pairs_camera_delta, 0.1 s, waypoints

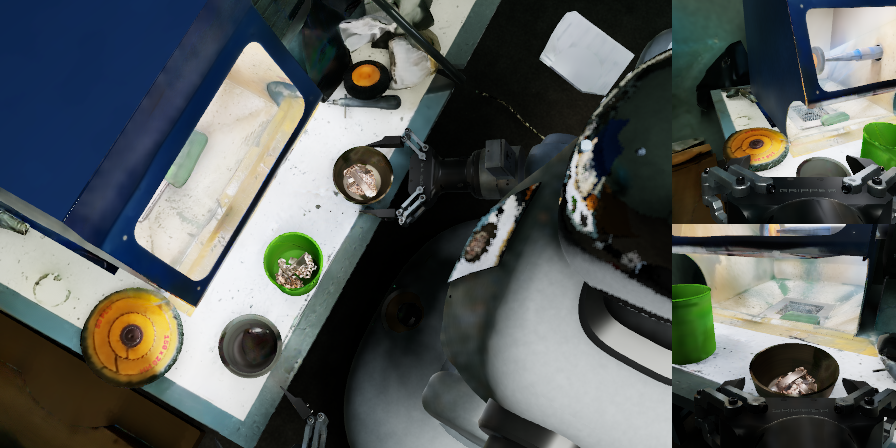R 40 -69 1228, -92 1 38, 8 -97 23, 103. L -112 239 1018, -57 -62 54, 79 -60 15, 103. Camera 1197, 0 -24 -97

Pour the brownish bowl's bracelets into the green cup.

R: position x=-5 y=+1 z=+3 rotation rx=-0.4 ry=+0.5 rz=+0.2 | L: position x=+0 y=+0 z=+0 rotation rx=+0.0 ry=+0.1 rz=+0.3 grip=+1
